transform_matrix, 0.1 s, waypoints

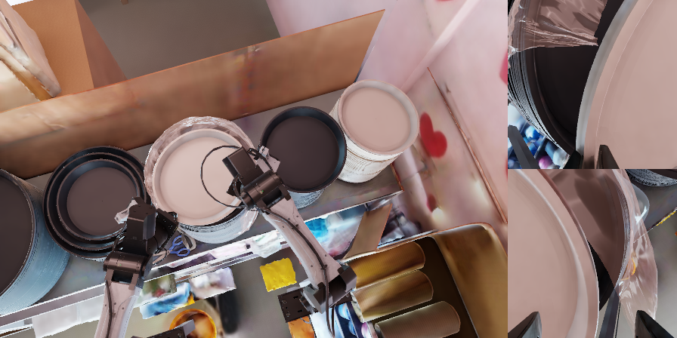R 323 -140 508, 26 9 -96, -66 -71 -24, 53. L 316 67 481, 46 -37 -81, 44 -70 57, 9. Camera 95 -90 1545, 26 -8 -96, -29 -96 0
right matrix: 0.707 -0.658 0.259 0.323 -0.696 -0.713 0.090 -0.140 0.125 -0.244 -0.962 0.508; gripper: 0.053
left matrix: 0.774 0.436 0.459 0.316 0.614 -0.696 -0.373 0.067 0.157 0.571 -0.806 0.481; gripper: 0.009

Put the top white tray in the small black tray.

right matrix: 0.709 -0.665 0.236 0.306 -0.696 -0.714 0.076 -0.172 0.117 -0.218 -0.969 0.530; gripper: 0.087
left matrix: 0.704 0.507 0.497 0.321 0.695 -0.635 -0.337 0.089 0.144 0.583 -0.800 0.479; gripper: 0.000
